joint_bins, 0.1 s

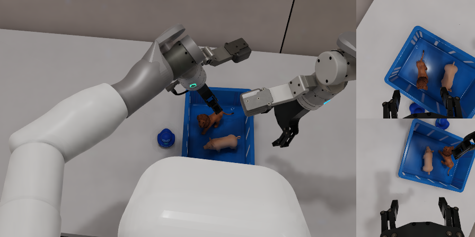R joints 90 35 -102 -76 21 9 62, 501 -98 215, 7 34 -94, 89 40 21, 71. L joints -70 15 74 -56 -44 62 -20, 602 48 156, 34 -23 -91, -76 -64 -12, 72. Camera -99 17 1132, 54 8 -84, 15 -99 0

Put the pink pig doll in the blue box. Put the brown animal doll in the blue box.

128 128 128 128 128 128 128 255 126 129 133 128 119 126 132 254
